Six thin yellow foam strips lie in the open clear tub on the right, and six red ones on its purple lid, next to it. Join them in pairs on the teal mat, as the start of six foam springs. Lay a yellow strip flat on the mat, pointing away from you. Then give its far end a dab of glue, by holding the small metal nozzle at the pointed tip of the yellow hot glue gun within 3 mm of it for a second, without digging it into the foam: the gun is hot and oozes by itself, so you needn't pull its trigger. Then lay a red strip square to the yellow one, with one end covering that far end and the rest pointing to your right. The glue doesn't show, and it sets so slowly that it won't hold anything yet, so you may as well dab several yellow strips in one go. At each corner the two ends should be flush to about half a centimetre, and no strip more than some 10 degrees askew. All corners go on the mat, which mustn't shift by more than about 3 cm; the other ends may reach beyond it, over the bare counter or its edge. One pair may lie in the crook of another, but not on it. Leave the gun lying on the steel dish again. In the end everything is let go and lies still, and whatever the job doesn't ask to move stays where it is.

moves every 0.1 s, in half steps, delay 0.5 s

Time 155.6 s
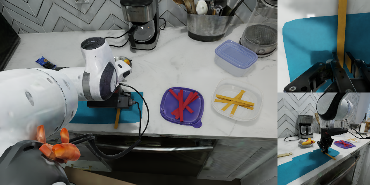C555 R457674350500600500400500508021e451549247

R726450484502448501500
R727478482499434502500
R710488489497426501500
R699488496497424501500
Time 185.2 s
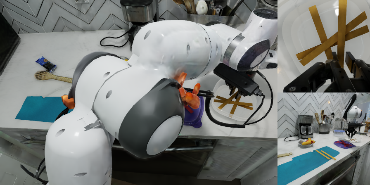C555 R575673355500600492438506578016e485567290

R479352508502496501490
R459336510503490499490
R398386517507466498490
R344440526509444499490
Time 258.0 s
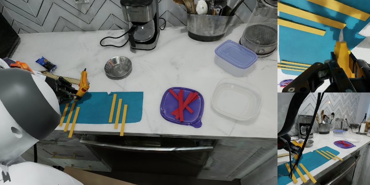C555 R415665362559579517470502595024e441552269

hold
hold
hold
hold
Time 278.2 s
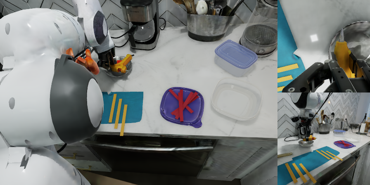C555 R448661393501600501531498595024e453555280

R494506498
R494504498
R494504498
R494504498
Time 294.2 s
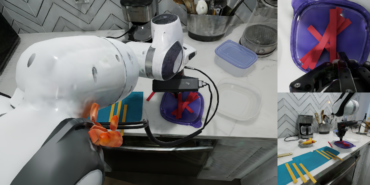C555 R515664356511599495402512514001e458550262

R490496511501520511500
R503504503499510508500
R504504501497506508500
R501504503497504508500
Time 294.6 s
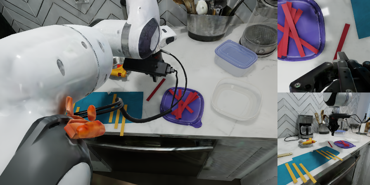C555 R496652367505600499407505537001e455550259

R497504503498502506500
R496504505498502506500
R496504505498502506500
R497504503496502505500
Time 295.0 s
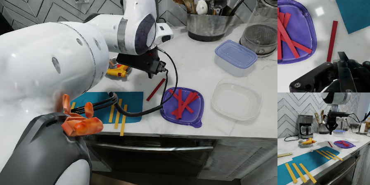C555 R494650369503600501411502546001e455550259

R499504504
R500502506
R499498508
R498498506
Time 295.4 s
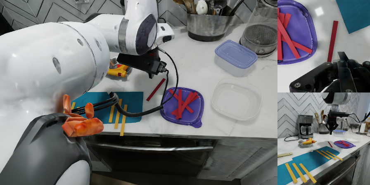C555 R494650369502600501412501547001e455550259

R499498504
hold
hold
hold
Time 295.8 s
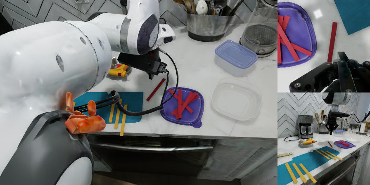C555 R494651369500600500412500548001e455550260

hold
R545516460499484497532
R589532422496470494532
R629550385495454490529
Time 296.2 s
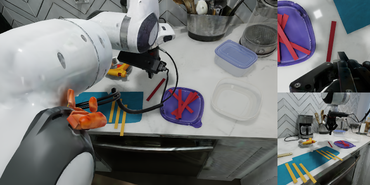C555 R493651370500600499412501547001e455550261

R651558362494444485521
R635560372497442482512
R611560387499444483500
R559554431503464486500
R520550466505482491500
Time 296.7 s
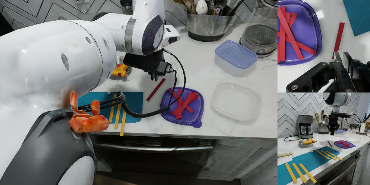C555 R497652367500600498409501542012e456550261

R491542495506492494500
R480540508504494493500
R483538513504496495500
R485538514504496495500
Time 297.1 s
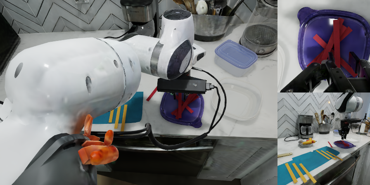C555 R520661349506600494402507518032e458550258

R491530510504498495500
R494522506504500495500
R496512505504500495500
R496508505504500495500
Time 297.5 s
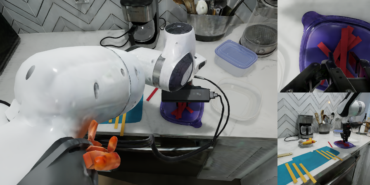C555 R522667345508600495401508511032e458550258

R496506505504500493500
R496506505504500493500
R495506503504500495500
R496504499
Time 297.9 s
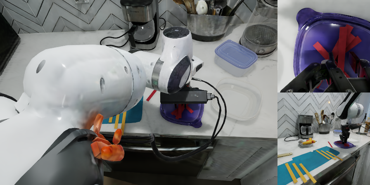C555 R520671346507600495401508510032e459550260

hold
R501496496
R500496494
R500496494
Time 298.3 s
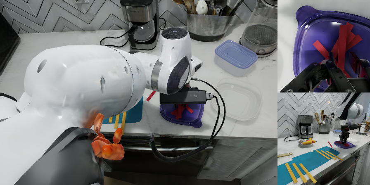C555 R520672347509600496401509510032e459550261

R499498496
hold
hold
hold
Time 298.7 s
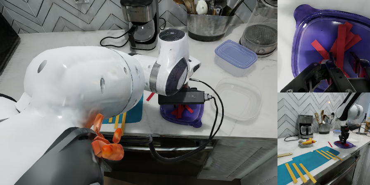C555 R520673347510599497401510510032e459550260

hold
R502498501500500500468
R502498501500500500468
R502500501500500500471
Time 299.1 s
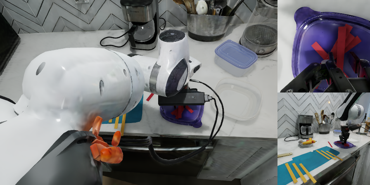C555 R520672347510599497401510510032e459550260

R502500501500500500480
R502500501500500500489
R502500501500500500490
R479460520500502500489
R455420540499504502490
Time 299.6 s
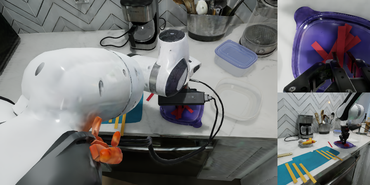C555 R520672347510599497401510510016e459550260

R415400571501518504490
R384394596501528509490
R368408606504544514490
R367426608503552518490
R393446587503552518490
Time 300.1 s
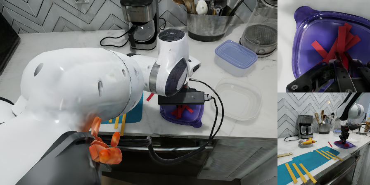C555 R519671348510599497401511510011e458550259

R417460572501546517490
R459486541499532515490
R488504517496520511490
R498512506495510509490
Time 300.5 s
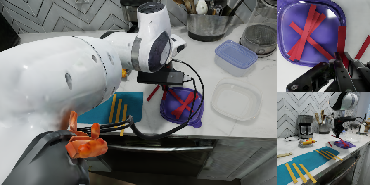C555 R504656360508600500403508524011e455549257

R499512502495506509490
R497508503496504507490
R494506504496504507490
R494504506496504507490
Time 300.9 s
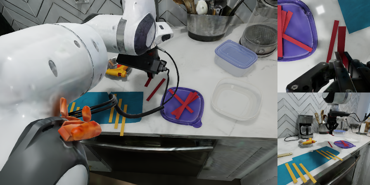C555 R494649369504600502410502544011e454550258

R494504506496502507490
R494504506498502506490
R496502507
R497502503
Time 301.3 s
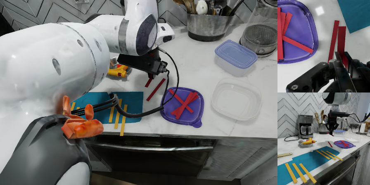C555 R494650369503600502411502546011e455550259

hold
hold
hold
hold
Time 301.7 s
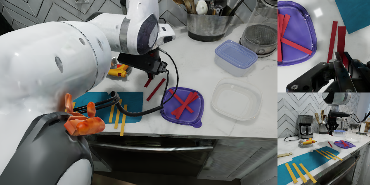C555 R494651369501600501412500547011e455550260

hold
hold
R441508495500518500490
R379518490500536500490
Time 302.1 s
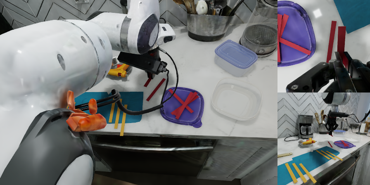C555 R493651370500600500412500548011e455550261

R322528483500560500490
R291532475501574498490
R293532469501584496490
R306530469504588495490
R320532472506588496490
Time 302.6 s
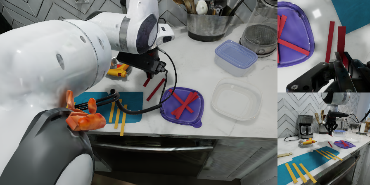C555 R493651370500600500413500548011e455550261

R327532474506588496490
R330534478506588496490
R332534480506588496490
R337536484507584498490
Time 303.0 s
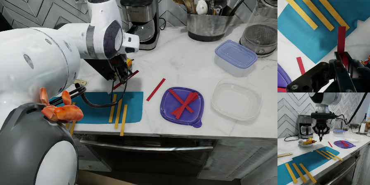C555 R460656369498600497435501576011e450550258

R342540488506578500490
R378546493504550499490
R411548500504526501490
R470548509502510501490
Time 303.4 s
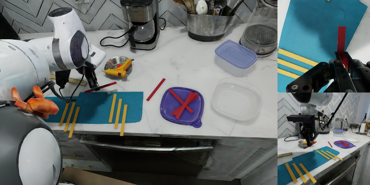C555 R432660365499600497472503596011e445550256

R515546518
R530544518
R531544514504504499490
R522534509505502497490
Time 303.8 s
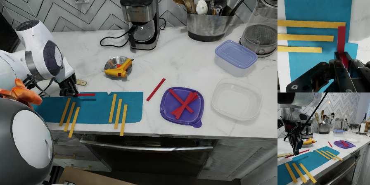C555 R409664362500600499504501600011e442550258

R515524505505500497490
R511514504506500496490
R511510506506500496490
R511508506508500496490
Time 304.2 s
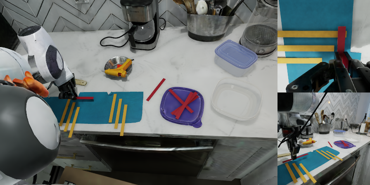C555 R408669362499600498506502600011e443551262

R509508505507500498490
R508508501
R505506497
hold
